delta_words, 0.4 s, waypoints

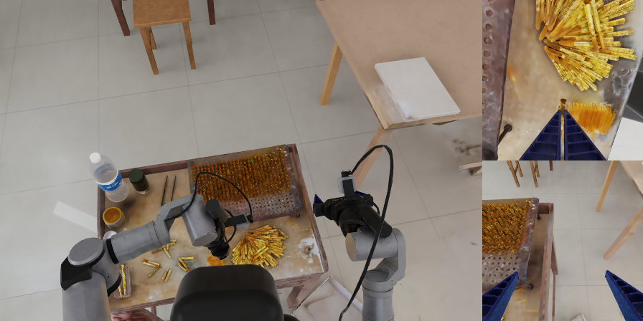R 260 1054 467, -16 60 78, 98 1 19, 103. L -75 1177 341, 23 97 4, 39 -5 -92, 6. Camera 1248, -1 88 48, 100 2 0

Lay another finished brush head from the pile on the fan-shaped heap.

R tipaway 0 L right 59 down 6 away 13 ccw 11 tipright 2 close 4
